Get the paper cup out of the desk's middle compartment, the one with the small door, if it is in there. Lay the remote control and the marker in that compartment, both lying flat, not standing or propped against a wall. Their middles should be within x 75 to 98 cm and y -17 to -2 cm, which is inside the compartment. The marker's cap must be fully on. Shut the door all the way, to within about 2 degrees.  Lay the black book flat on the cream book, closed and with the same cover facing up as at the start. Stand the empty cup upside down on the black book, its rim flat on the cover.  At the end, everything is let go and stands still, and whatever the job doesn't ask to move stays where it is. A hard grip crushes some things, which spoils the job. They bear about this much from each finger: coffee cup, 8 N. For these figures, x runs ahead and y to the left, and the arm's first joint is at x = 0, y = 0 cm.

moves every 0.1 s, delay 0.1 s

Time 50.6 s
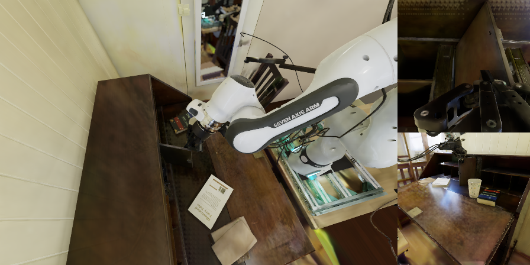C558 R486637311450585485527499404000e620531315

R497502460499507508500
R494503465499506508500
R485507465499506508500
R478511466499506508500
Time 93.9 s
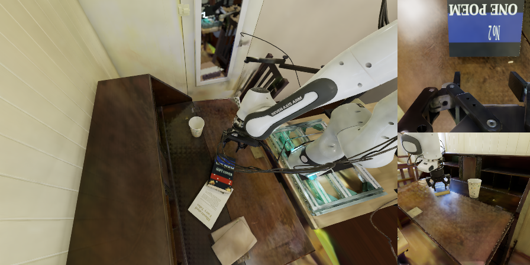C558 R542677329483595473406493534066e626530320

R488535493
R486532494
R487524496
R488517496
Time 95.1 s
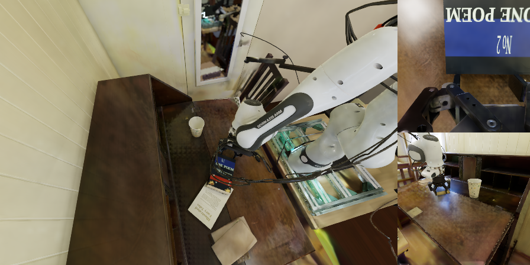C558 R540685323486595474406496534066e616533320

R493489485498502499500
R494491488
R496493490
R497495492
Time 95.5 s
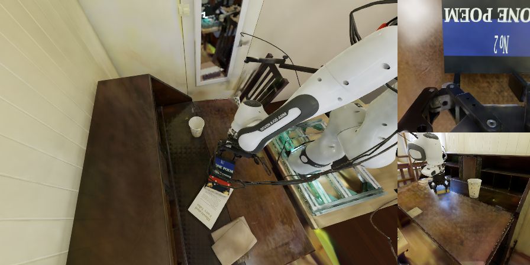C558 R538683321486596474407496536066e617532319

R498496492
R498496492
R498496493
R498497495
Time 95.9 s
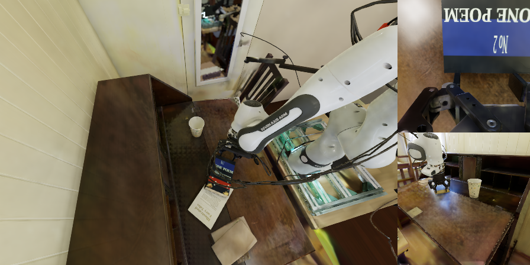C558 R538683320486595473407497536066e618532319

R498498497
hold
hold
hold
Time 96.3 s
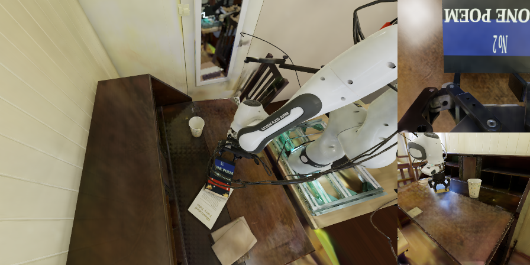C558 R538682319486595472407497536066e618532319

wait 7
R499500499
R499498496500501499500
R498495491500502498500
R497491486499503498500
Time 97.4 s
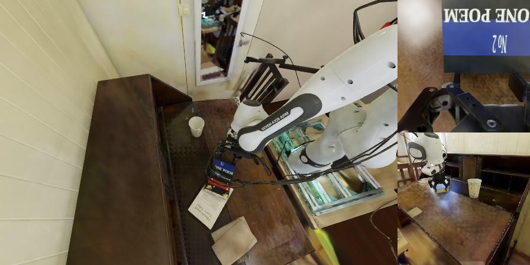C558 R538682318487595472407498537066e618532318

R496489480499503498500
R495488476499504499500
R494490471499505499500
R494492467499505500500
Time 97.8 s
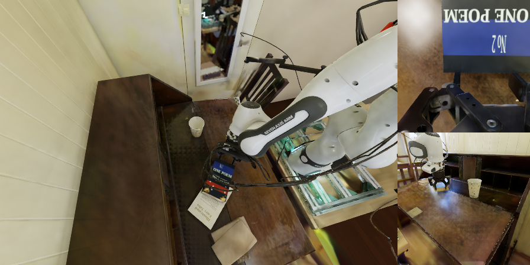C558 R536680313487595472409500541066e619532317

R493495465500506500500
R492497465501506501500
R490498466501507501500
R489500467501508502500
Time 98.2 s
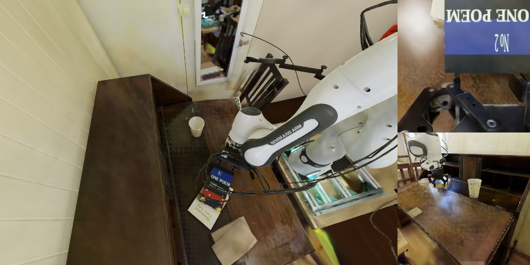C558 R534678302487595471411502545066e619532315

R487501470501508502500
R487503473501508502500
R488504479501507501500
R489506484501505501500
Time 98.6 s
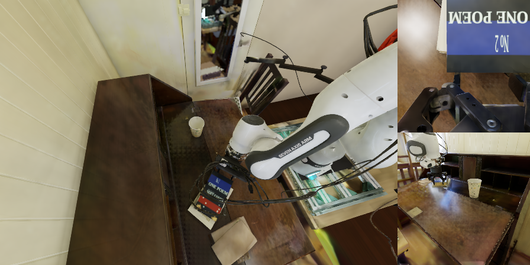C558 R532677293485595472414502550066e619532313

R491506491502504501500
R493507497502503502500
R498500506502502502500
R502493513
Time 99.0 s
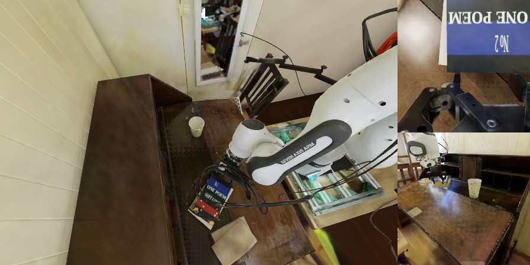C558 R531677291485595472415502552066e619532312

R506476518
R510458522
R512462518
R514471513
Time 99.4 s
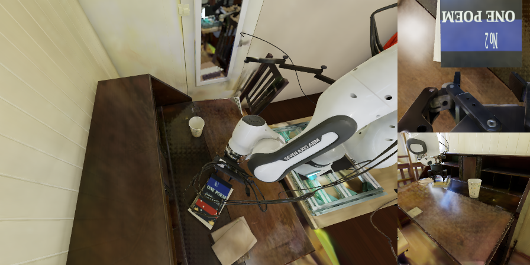C558 R529670294484595473415500553066e623531313

R515485508
R514496506
R512501505
R508501504
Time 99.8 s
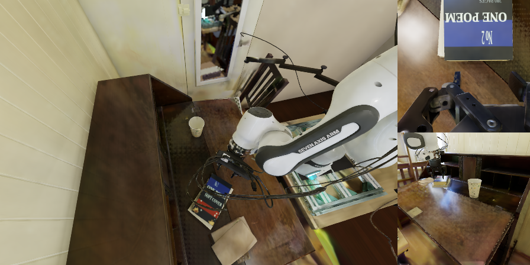C558 R532667296483595473415500553066e630529314

R504500503
R501498501
R499498499
R499498499
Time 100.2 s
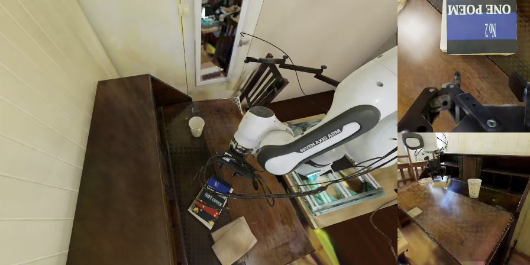C558 R533667297483595474416500554066e631528314

hold
hold
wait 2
R498500510497500500500
R496500521494501500500
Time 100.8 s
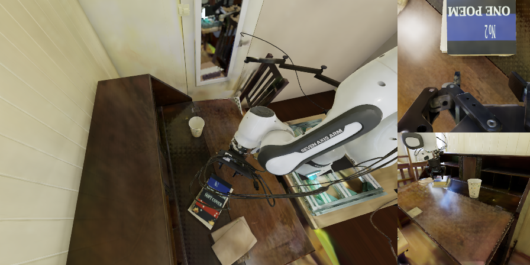C558 R533666297483595474416500554066e631528314

R493500534490501501500
R490499543487501503500
R487498547486501504500
R485499548486501505506
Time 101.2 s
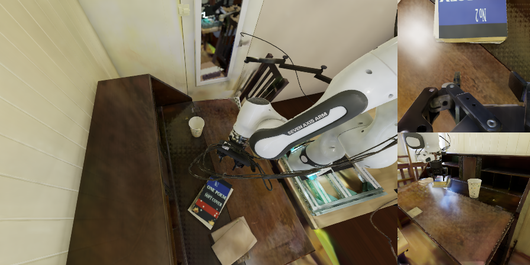C558 R534666308483592465417505555066e631528317

R485502547486501506506
R484506547486501507505
R484510548486501508500
R483512549486501508500
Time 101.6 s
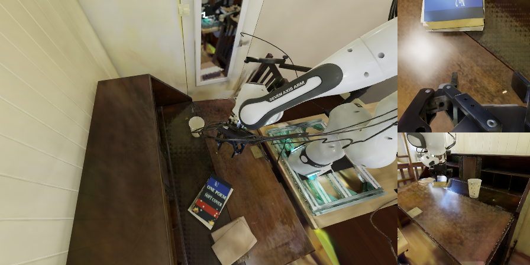C558 R533664322477585453417509556072e628529321

R483513551486501509500
R481514552486501509500
R480516553486501510500
R480517553487501511500
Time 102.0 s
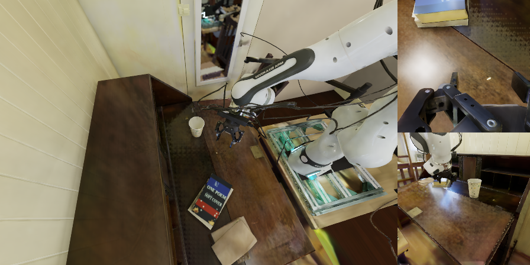C558 R532665335470575441417511555073e621532327

R478518554487501511507
R477519554487501512507
R476520553488500512506
R472521553488500513500
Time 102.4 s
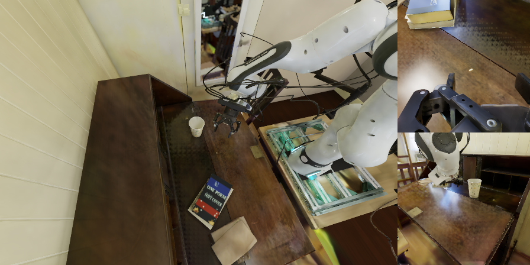C558 R529665349463562431417510554080e612537336

R470521553487499513500
R469521550488499512500
R464522548489498513500
R459522545489497513500
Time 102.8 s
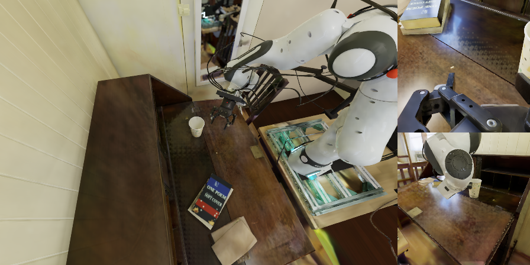C558 R524666361457547423415508553080e603547347

R457521540490497513500
R465521529493498509500
R466520523495498508508
R468517517496498507508
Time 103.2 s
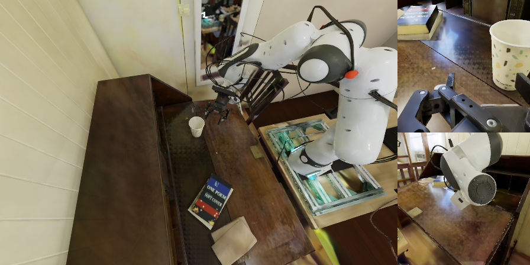C558 R517667370455536418413506550082e597558357

R467514515496498507506
R470513514497498506500
R473514513497499505500
R476515512497500504500
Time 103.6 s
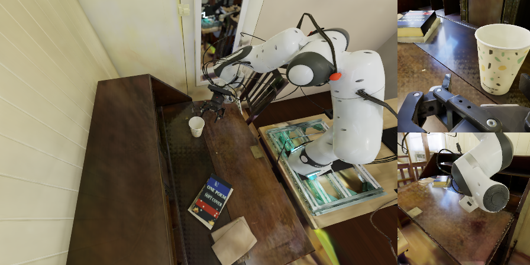C558 R511667372457531415411503546088e594564361

R478515511497500504500
R479515510497500503500
R480514510497501503500
R480514509497501502500
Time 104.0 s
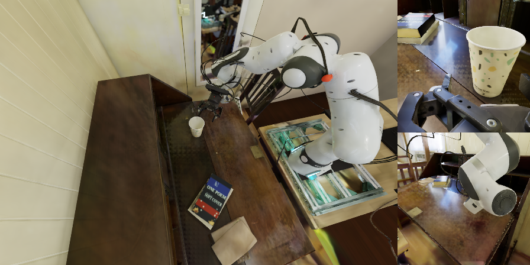C558 R507667373457528414411501545088e593568363

R483514508498501502500
R486514507
R488514506
R489513505
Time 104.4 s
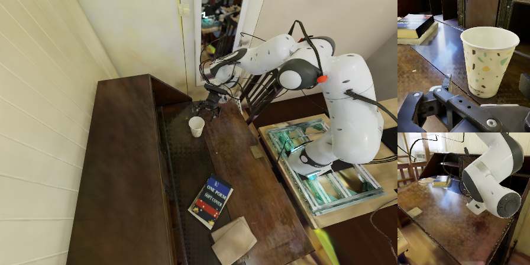C558 R506667374458527413410500544088e592571364

R490513504
R491512503
R494510502
R496506501
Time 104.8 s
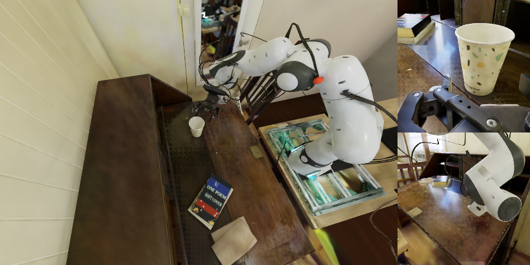C558 R504670375456525414411500546088e591574365

R498501501
R499498500
R500497500
R501497499
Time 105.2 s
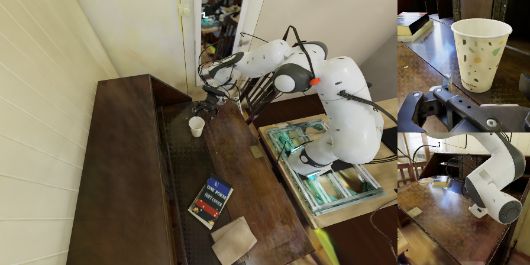C558 R503671376456525414411500546088e590575366

R502498499
R502498498
R502498498
R502498498
R502498498
R502498498
R502500497
R501502495
R497507487
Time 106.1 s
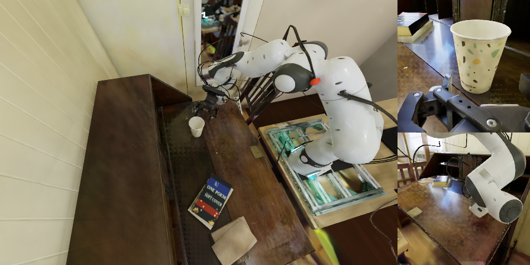C558 R503671375456525414411500545088e590575365

R493510480
R488513472
R483515468
R481516467
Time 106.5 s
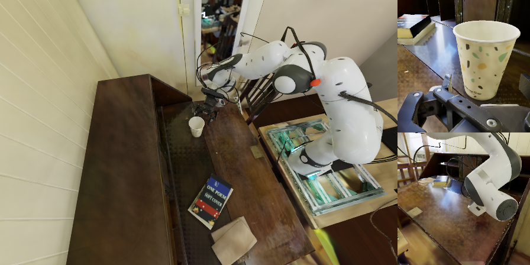C558 R501673368458524413410502544088e588575363

R481515469502502501500
R485512476503502501500
R489510484503502501500
R494508493503503501500
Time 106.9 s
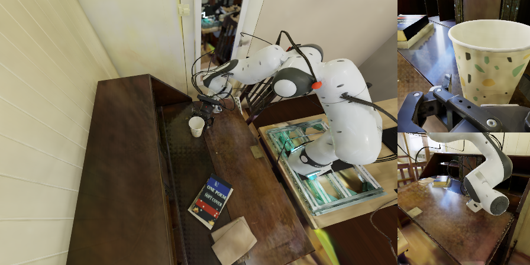C558 R496675359458524412410503544088e586575360

R497506498503503502500
R498505501503503502500
R498504502503502502500
R498504502503502502488
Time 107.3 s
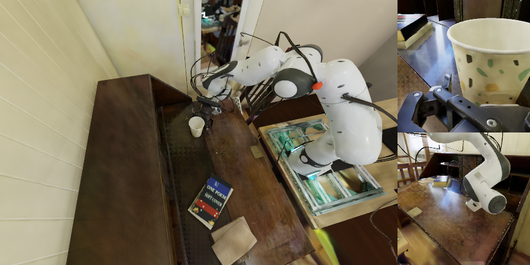C558 R495676358458524413410503544088e586575359

R498504502503502502488
R498504502503502502491
R499503501502502501500
hold
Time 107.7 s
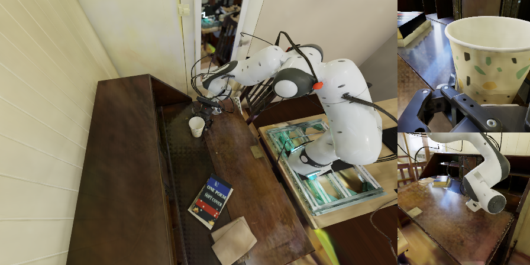C558 R495677358457525414411501545077e586575359

hold
hold
hold
hold
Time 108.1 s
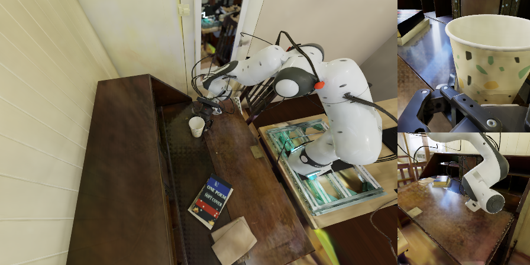C558 R495677358456526414411501546077e586574359

hold
R500476501
R499451500
R500446500
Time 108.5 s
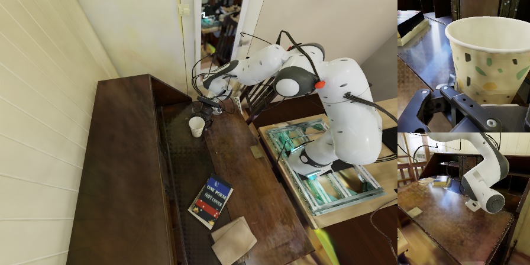C558 R494674359455526414411500546077e587571359

R502448499
R505466497
R508484496498498498500
R508497496498498497500
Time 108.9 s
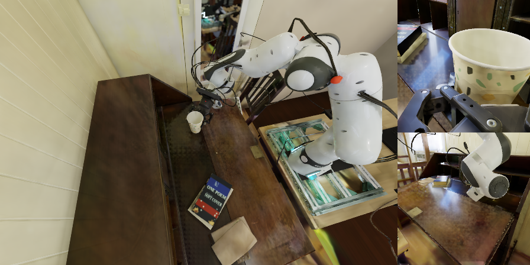C558 R493660359453526415412498548077e590565356

R507502496498498497500
R506502497498498497500
R505501498499498498500
R504500499499497498500
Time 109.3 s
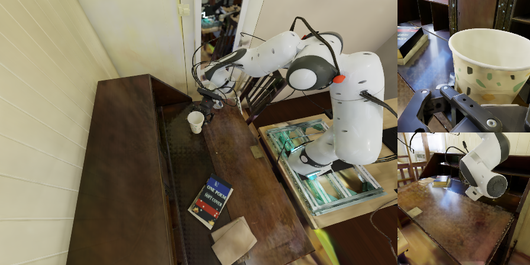C558 R494661359454526415412499548077e591564356

R503499499499497498500
R502499500
hold
R499500503
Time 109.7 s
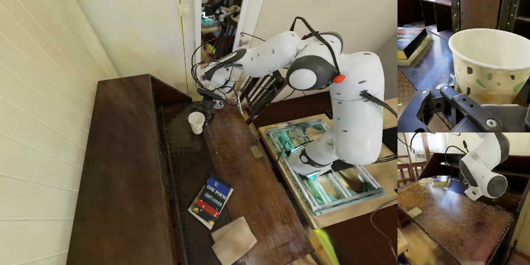C558 R495661358456526414411501546077e591564356

R498500502
R498501501
R498502500
R499503500
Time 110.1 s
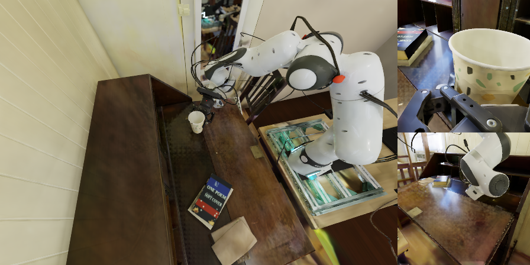C558 R495660359456526414411501546077e591564356

R499504500
R499503500
R499502500
hold
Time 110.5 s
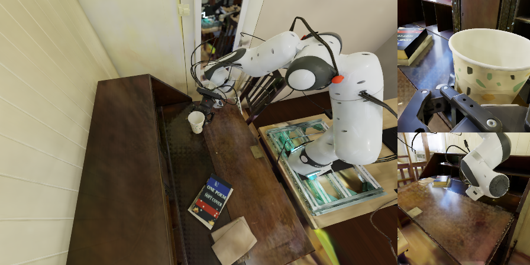C558 R495661359456526414411501546077e591564356

hold
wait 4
R499499492501498504500
R497498484502496507500
R494497470504492513500
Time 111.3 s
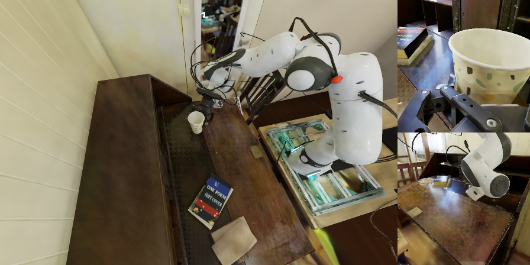C558 R495661357457525413410499544077e590565356

R491497459505490518500
R492497465504491515500
R493497462504491517500
R494497461505490519500
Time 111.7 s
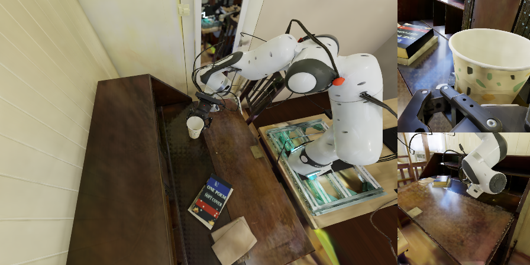C558 R492659347463523410407485535077e588565353

R496498470504492516500
R497498466504491517500
R498498462504490520500
R499499470503492516500
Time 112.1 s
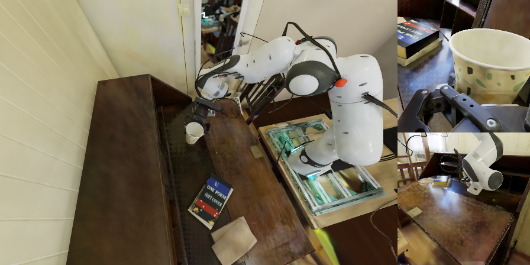C558 R490658336468520408409468525077e587565351

R500499465503491518500
R500498461503490520500
R501498470503492516500
R501498465502491518500
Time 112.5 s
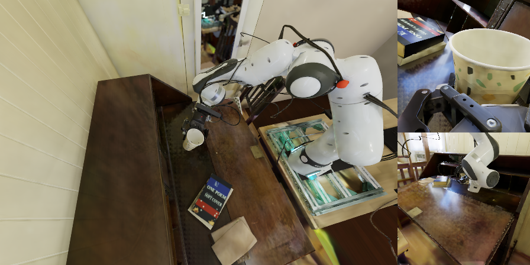C558 R489657326473518405413453516077e585565349

R502497461503490520500
R502498470502492516500
R503498465502491518500
R503498462502490521500
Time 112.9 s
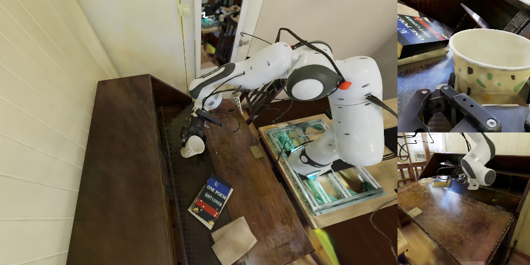C558 R489656316480516403421440507077e584565347

R504497456501489524500
R505497452501488525500
R506496450501488526500
R507496450500488527500
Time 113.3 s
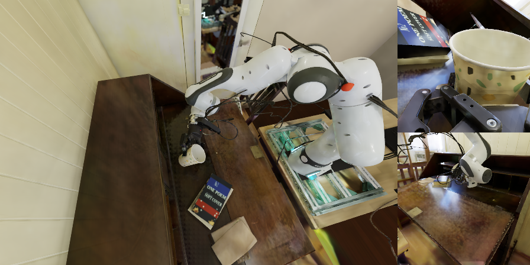C558 R490655303488513402436423498077e582566344

R508496451500488527500
R509497452500488527500
R510497453499488527500
R510497453499488527500
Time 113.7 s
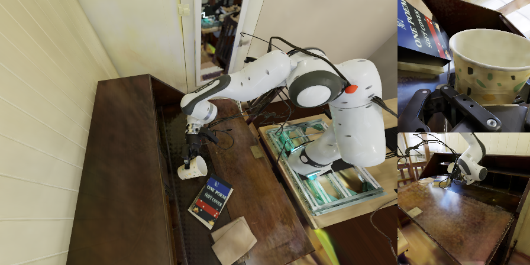C558 R493654288498510401458410492077e581566340

R510497453498488527500
R510498453497488528500
R510498453497487528500
R510498453496487527500
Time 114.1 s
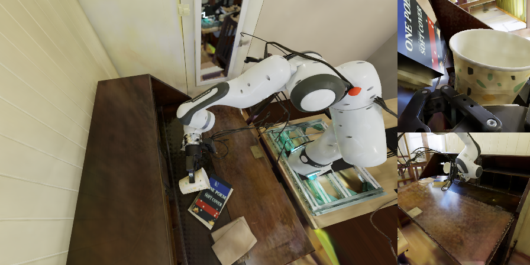C558 R497652274508508401483402491077e579567336

R511498454496488527500
R511498456495488527500
R510501464495490528500
R509503472495492529500
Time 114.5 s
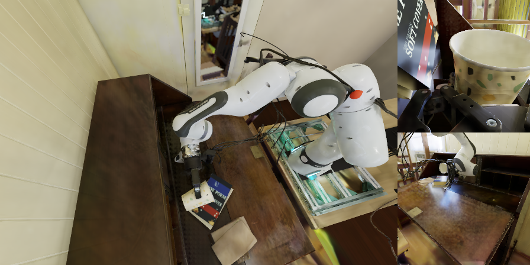C558 R501651260519507402508400495077e577568333

R507505485496494530500
R505507493496496530500
R505508499496498531500
R506508500496499531500
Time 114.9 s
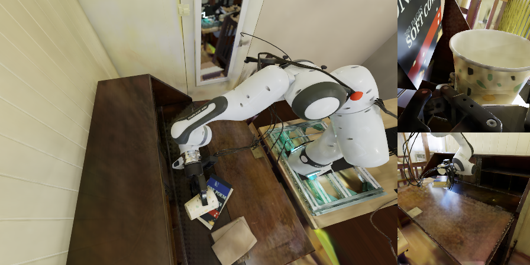C558 R504652257524507403535406502077e577569331

R509508501495499531500
R513507501495500530500
R516505502495500530500
R517504502495500530500
